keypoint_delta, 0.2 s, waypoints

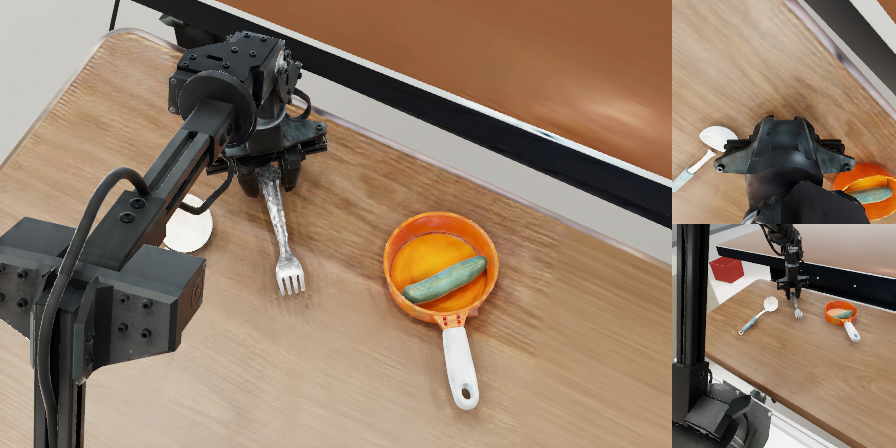R -56 775 458, 0 100 -1, 97 0 24, 20. Camera 804, 0 88 47, 100 0 0

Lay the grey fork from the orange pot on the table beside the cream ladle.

R500508501505501498496501496
